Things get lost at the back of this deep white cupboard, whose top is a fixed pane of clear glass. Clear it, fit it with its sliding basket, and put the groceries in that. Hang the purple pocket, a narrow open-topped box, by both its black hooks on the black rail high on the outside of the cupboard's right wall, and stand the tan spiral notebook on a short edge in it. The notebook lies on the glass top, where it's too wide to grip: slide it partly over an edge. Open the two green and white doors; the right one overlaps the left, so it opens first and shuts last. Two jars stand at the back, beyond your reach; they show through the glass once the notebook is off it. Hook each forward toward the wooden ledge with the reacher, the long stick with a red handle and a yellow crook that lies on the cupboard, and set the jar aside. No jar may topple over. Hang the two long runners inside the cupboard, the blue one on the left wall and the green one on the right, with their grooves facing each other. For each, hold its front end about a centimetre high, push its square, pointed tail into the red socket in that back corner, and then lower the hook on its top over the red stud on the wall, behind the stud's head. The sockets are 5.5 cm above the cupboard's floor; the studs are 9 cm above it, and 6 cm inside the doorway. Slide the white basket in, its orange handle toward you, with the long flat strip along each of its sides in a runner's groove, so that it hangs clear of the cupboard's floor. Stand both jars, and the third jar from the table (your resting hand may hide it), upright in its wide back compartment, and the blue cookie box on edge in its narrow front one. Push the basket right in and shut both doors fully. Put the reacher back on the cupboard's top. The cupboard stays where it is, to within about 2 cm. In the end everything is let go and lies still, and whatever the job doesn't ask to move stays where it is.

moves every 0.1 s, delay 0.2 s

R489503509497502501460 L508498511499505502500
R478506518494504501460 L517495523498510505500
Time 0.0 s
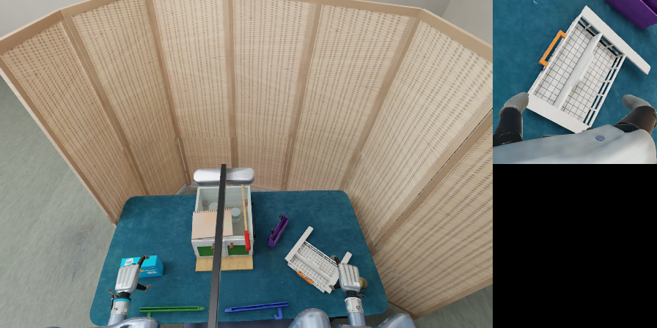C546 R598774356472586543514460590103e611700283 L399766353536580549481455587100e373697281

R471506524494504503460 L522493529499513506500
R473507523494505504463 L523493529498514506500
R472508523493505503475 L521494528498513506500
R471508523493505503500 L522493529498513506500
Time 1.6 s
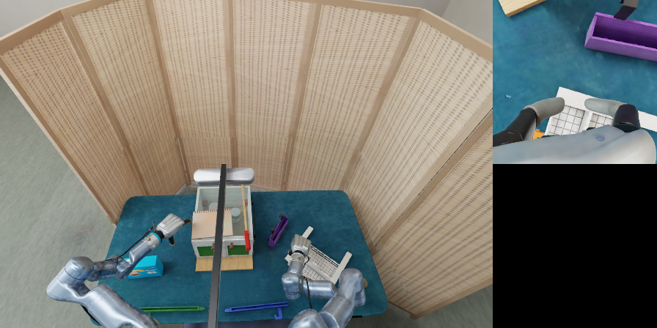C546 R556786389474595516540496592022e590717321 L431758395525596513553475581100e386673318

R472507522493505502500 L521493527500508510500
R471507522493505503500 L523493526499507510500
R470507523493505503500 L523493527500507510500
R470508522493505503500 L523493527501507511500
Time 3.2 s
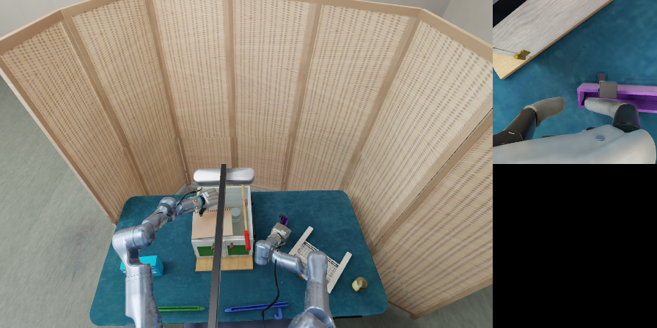C546 R537791404471596502551514585022e565718337 L461754424482598508579510561100e424666341

L505501504501502504500
L506502504501502503500
L506502504500501503500
L505501502
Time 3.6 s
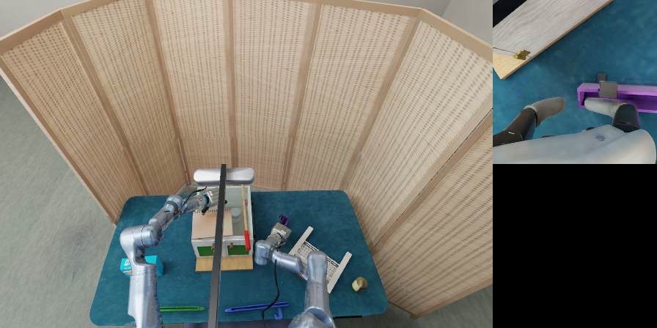C546 R537791404471596502551514585022e565718337 L463755426477597509579513560100e429666342

L502499501
hold
hold
hold
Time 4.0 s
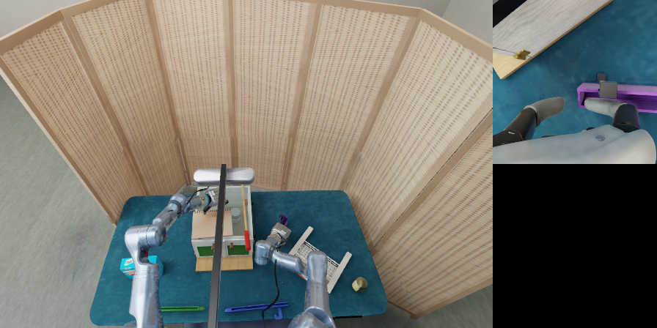C546 R537791404471596502551514585022e565719337 L464755426475596509579515559100e432667343

R500511500 L501507500
R500521500 L502514500
R499525499 L501516500
R500523500 L500512501
R500514500500499500479 L500506497
R500505500500499500479 L501504492500501500500
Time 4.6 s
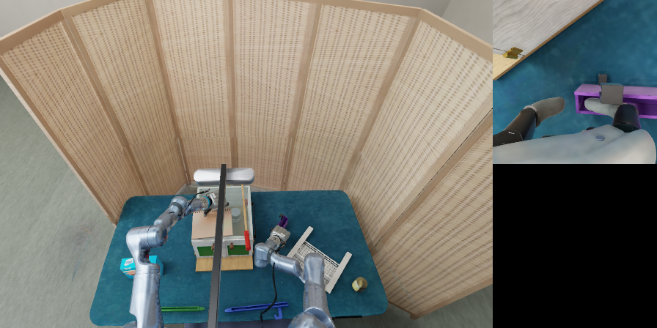C546 R537798404471596502552514584022e563721336 L465759426475596509579515559100e431670343

L503504483499504500500
L505504478499507500500
L507505474498509499500
L507505473498510499500
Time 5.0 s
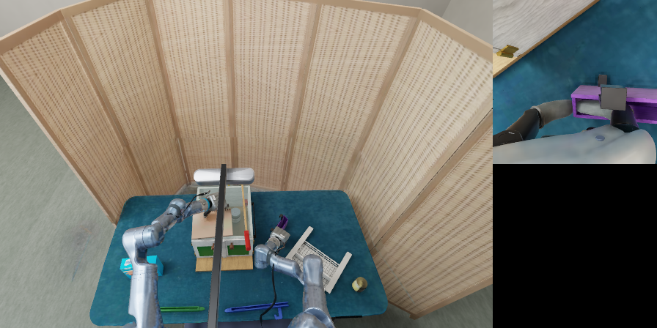C546 R537801404471596502551514585002e562723335 L465760424474596512581515556100e428669343

L508505473498510499500
L508505472498510499500
R498485498500497500500 L507505474498508500500
R496470497500493500500 L507504477498505500500
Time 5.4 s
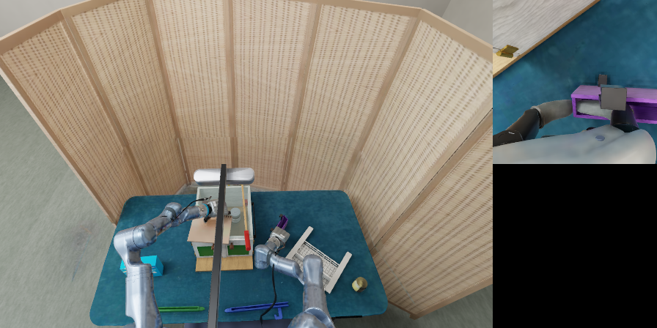C546 R537801404471596502551514585002e563722335 L467760415477596515588515545100e423667341

R499477500501496500500 L505504485
R497485497501492500500 L502490494503505503500
R491486492500484500500 L501476500508509507500
R489482493500481500500 L502473497510513506500
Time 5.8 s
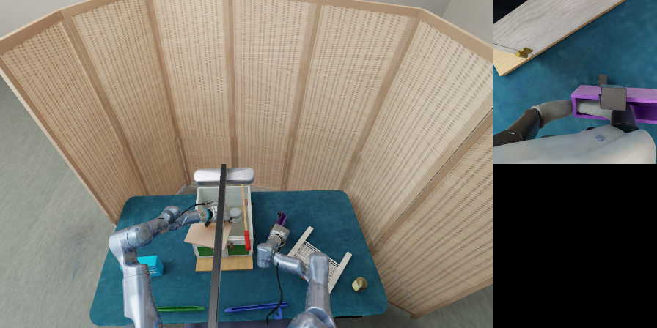C546 R535793403470596500544514589002e568718336 L469759409477596517591516538100e421664340

R490483493500481500500 L503481490510515504500
R488484492501481500500 L503489483509516502500
R488484491501481500500 L505490481509516501500
R488484492500481500500e520475497 L505489480509516500460
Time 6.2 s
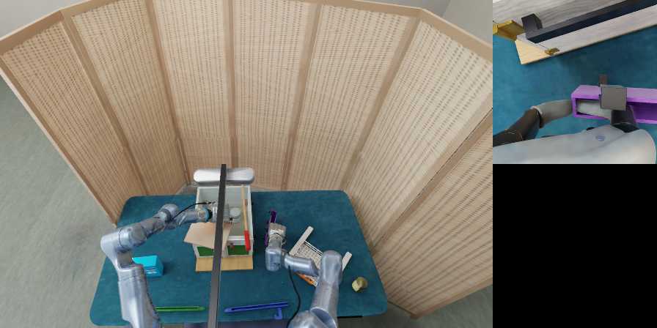C546 R531787400472596492519514597002e577712335 L469750407473590536595519523100e418658336

R489483492500481500500e518473497 L506487480509516500460
R493490495500488500500 L506487479509516501465
R497497498500496500500 L507487479510516501484
L508491477510515503493
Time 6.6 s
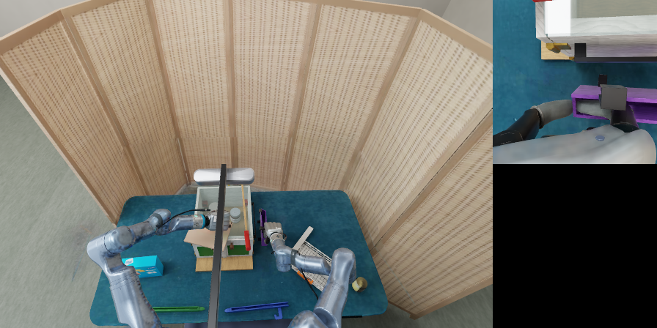C546 R526781397474596486494513599002e585704333 L471746400482582554598520502054e412656332

L510496475510514504500
L512503472511513507500
L512509472511511509500
L513514471510510510500
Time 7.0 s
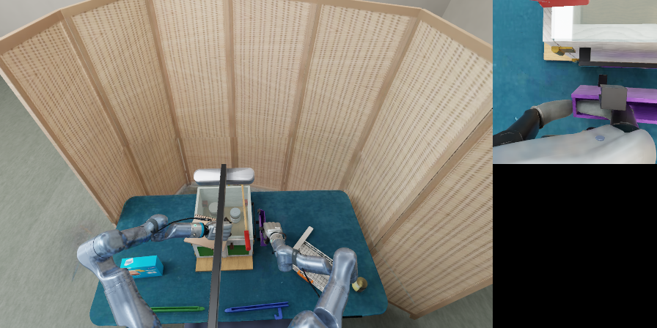C546 R526780396475596485492513599002e585703333 L475743392490571570595528485041e407655329

L513517471511509511500
L513520472511507512500
L514520472510506513500
L513517477510505513500
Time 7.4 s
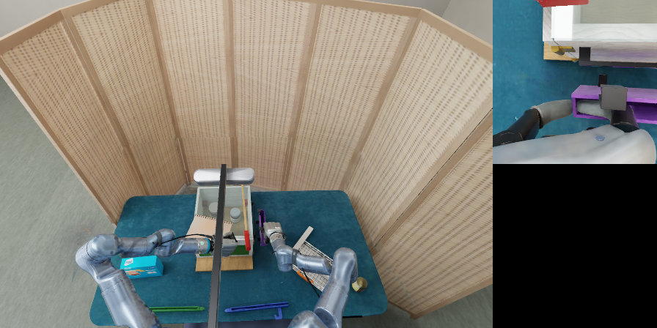C546 R526780396475596485492513599002e585703333 L479749381491556583586547478041e403661329

L512516480511505514500
L509517482511503515500
L509518483510503516500
L508517487509503517500
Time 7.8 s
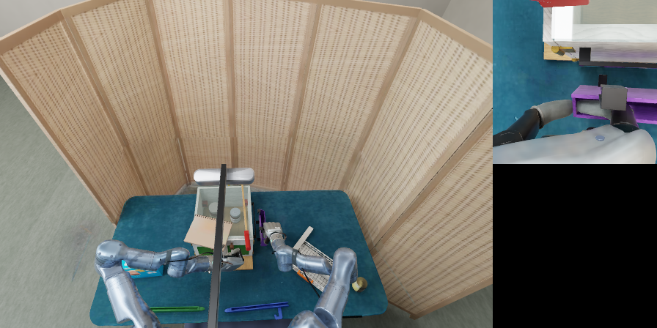C546 R526780396475596485492513599002e585703333 L484756373487540591572566481041e402681335

L505516491509502518500
L503512496509501518500
L502510500508500519500
L501506507506499519500
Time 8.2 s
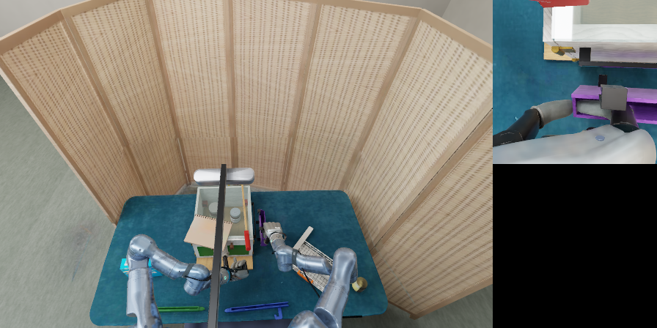C546 R526780396475596485492513599002e585703333 L488763368483525595553584488041e420689344

L501503511505498519500
L500498516505497518500
L499496517503497516500
L499495515502497511500
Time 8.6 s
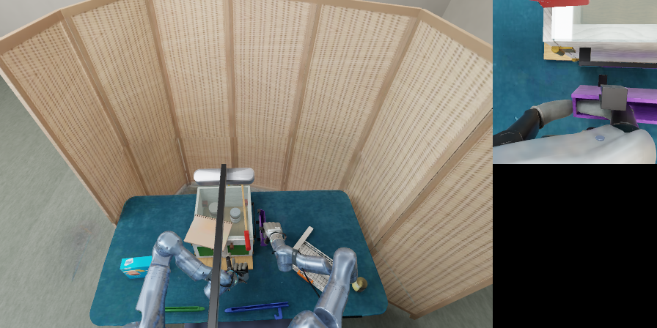C546 R526780396475596485492513599002e585703333 L488766370476514596528596493041e440688346

L500496512502497508500
L499497509501498507500
L499497508500498506500
L499497508500498505500
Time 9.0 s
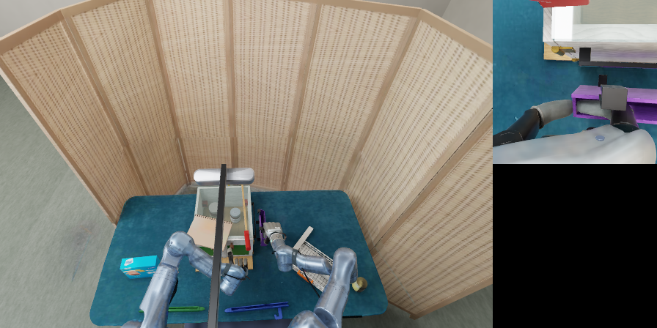C546 R526780396475596485492513599002e585703333 L487765375472508596512599496041e449685345

L500497507500498505500
L499497507500498505500
L499498505500499504500
L500499503
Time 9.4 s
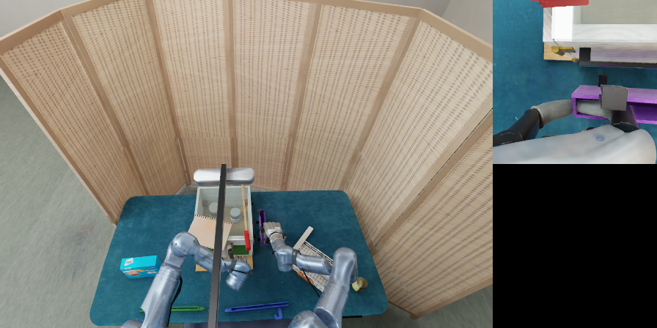C546 R526780396475596485492513599002e585703333 L486764377469506595505600495041e452684344

hold
hold
hold
hold
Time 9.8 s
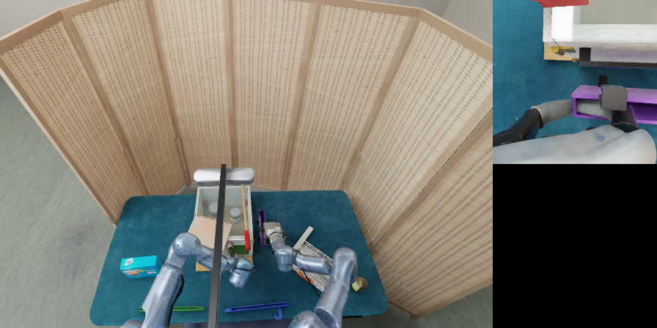C546 R526780396475596485492513599002e585703333 L486764378468505595501600495041e454684344

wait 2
R492501501 L493501502501498500500
R484503502500499500500 L486501504501495500500
R482505501 L481501507501497500500
R487506500 L482500510
R494509500 L482501508
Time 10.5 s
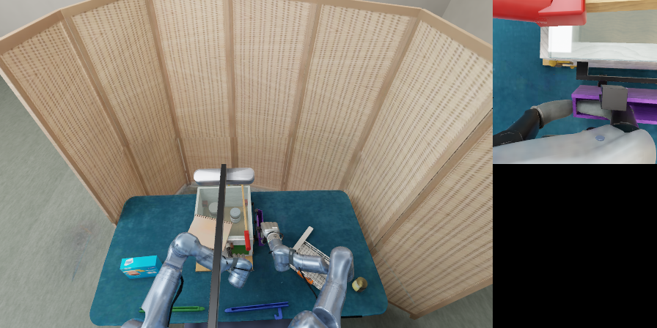C546 R523781397475596485492513599002e583704335 L484764379466505594501600496041e453684344

R499513499 L484501508
R500515499 L491501505499500500460
R500515499 L497500502499499500460
R500509499 L501500500500499499491
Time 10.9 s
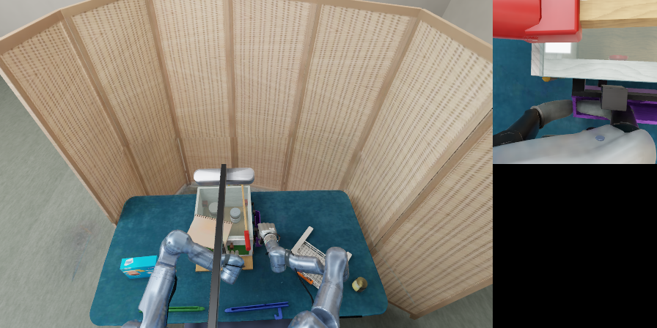C546 R520784397475596485492513599002e580707335 L476764383465504594501600496026e447683345

R500504499 L501500499500500499494
L501501499500500500494
L500501500500500500494
hold
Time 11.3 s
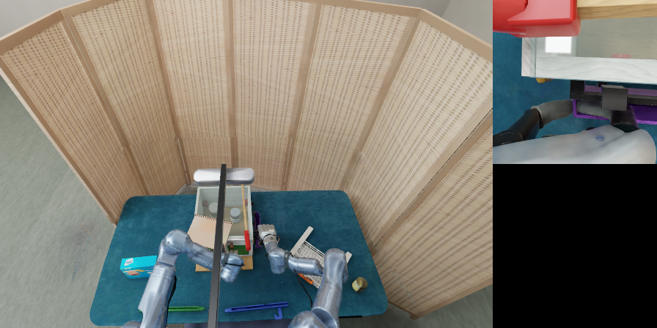C546 R520787397475596485491513599002e580709335 L476764383465504593501600496010e446682345

hold
L500488500
L500479500
L502474502
L501485501
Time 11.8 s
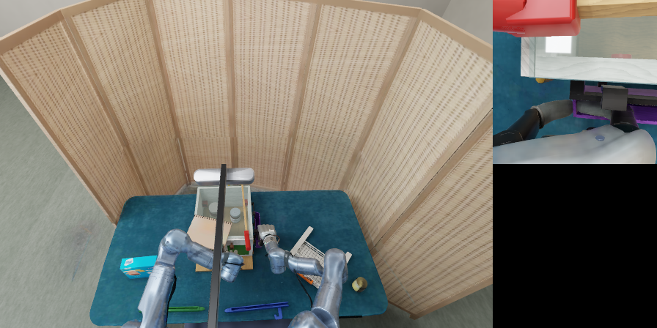C546 R520787397475596485491513599002e580709335 L475762382464505593501600495010e446681345

L501487501
L501487501
L501486502
L500489501
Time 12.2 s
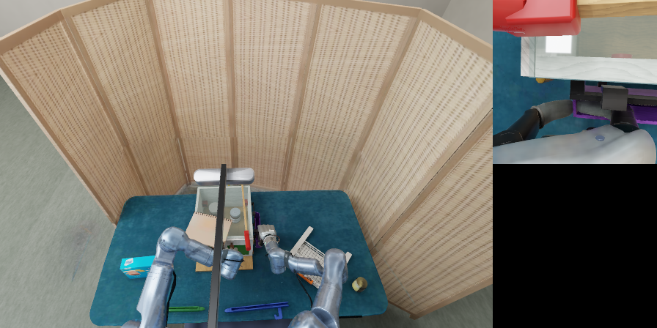C546 R520787397475596485491513599002e580709335 L476757382464505593501600495010e445676345

L500490502
L501490502
L501490501
L500490501
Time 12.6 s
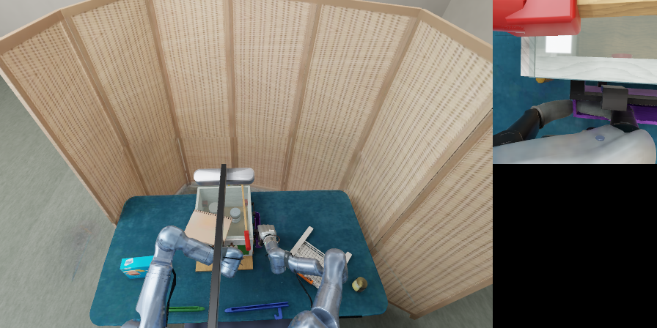C546 R520787397475596485491513599002e580709335 L476752382464505593501600495010e444673344

L500492501
L500495502
L501497501
L500498501
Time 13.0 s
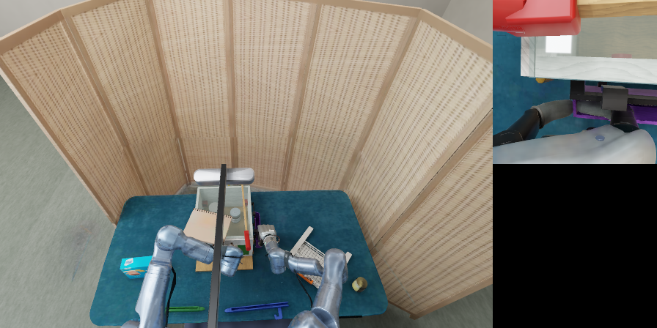C546 R520787397475596485491513599002e580709335 L476750382464505593501600496010e444671344

L500498501
L500498501
L500498501
L500498501
L500498501
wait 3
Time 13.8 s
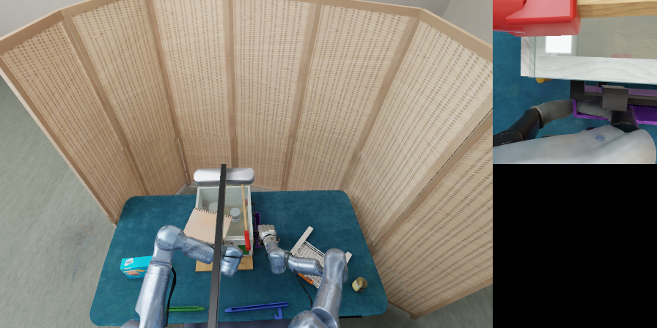C546 R520787397475596485491513599002e580709335 L476749382464504593501600496010e443671344

hold
R500500499500500500521 L504496494498505493493
R500500499500500500521 L508492488495509486493
R500500500500500500514 L512488486495509483493
R500500500500500500505 L516486488496508482493
R505486501501499500521 L517484494498505482493
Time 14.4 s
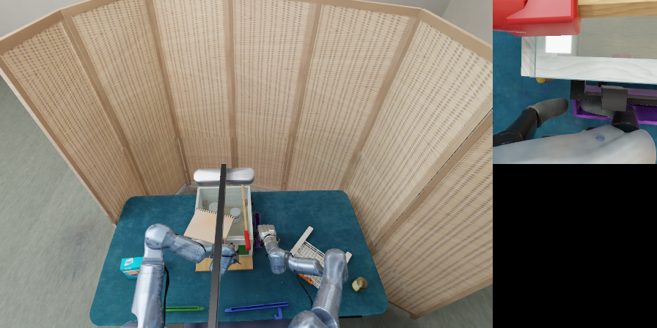C546 R520787397475596485491513599015e580709335 L478746380472511595513599493010e435668343

R509472503501499499521 L515484499499502483493
R510470506501499498513 L513488500499501486493
R511482501504494494505 L515486504500500485493
R513492497506489489500 L519481507500499482493
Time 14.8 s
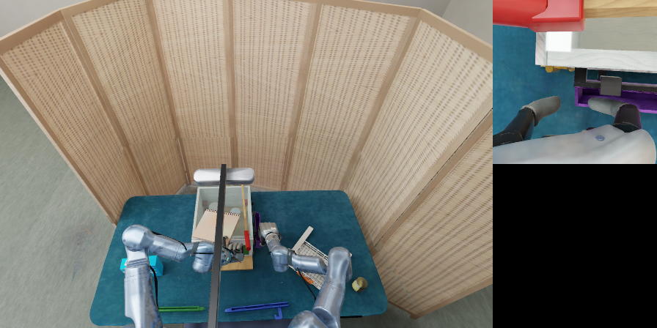C546 R522782397476596485490513599031e582705335 L483741379481517597534594490010e423665341

R515498494506488487500 L523477511501500479493
R515499494507488487500 L525477513502500479493
R509500496504492493500 L515487507500500488493
R508500496503493493500 L516487507500501489493
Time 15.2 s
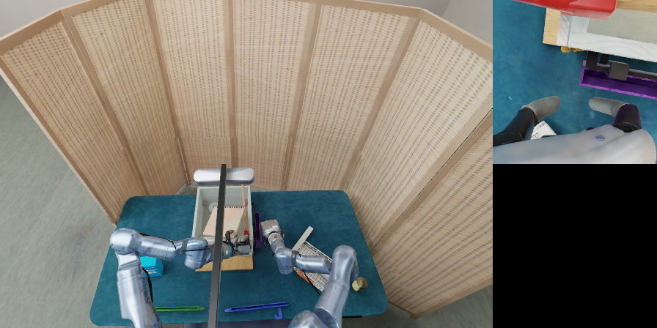C546 R527778396492599491478507597033e585700334 L491732383485519597558581493010e414667338

R510500495505490489500 L521482512500501485493
R508501495504493492500 L517485510500501487493
R509501495504492492500 L518485509500502488493
R511500494506489488500 L523482512499503485493
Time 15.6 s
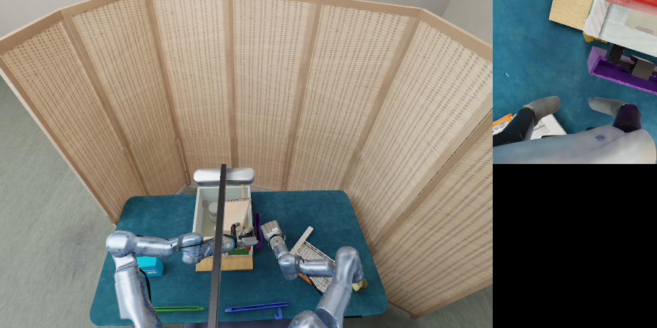C546 R531778394504600497467504594033e588699332 L498725387490520597572569493010e410671338

R507501495503493492500 L517485509500503489493
R505501495503493493500 L516488510498503489493
R508501494505489489500 L523485512497504486493
R508503491506487487500 L529481516495504482493
